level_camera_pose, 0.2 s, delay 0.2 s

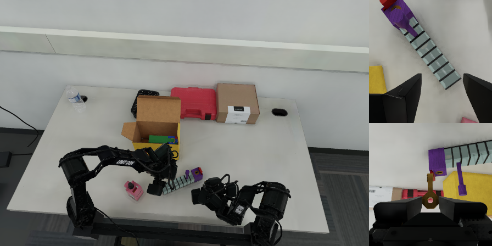R 129 975 322, -17 61 78, -98 -3 -19, 26. L -59 980 349, 35 94 3, -24 12 -96, 44. Camera 1136, 2 84 55, 100 -2 0
R532744331483561578402497481026 L485745337535594503476512404044

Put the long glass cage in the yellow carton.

R532744331483561578402497481000 L495744343527596494449509415044
